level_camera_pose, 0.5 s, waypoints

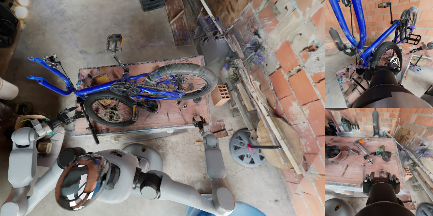R 268 1210 279, -11 68 73, 99 -1 16, 54. L -537 934 262, 65 42 63, 70 0 -72, 49. Camera 1269, -1 96 28, 100 1 0
R567803320489568573599499516054 L366734315565542563570500428049

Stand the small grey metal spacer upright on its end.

R570803317489568572599499516055 L366734315565542563570500428050
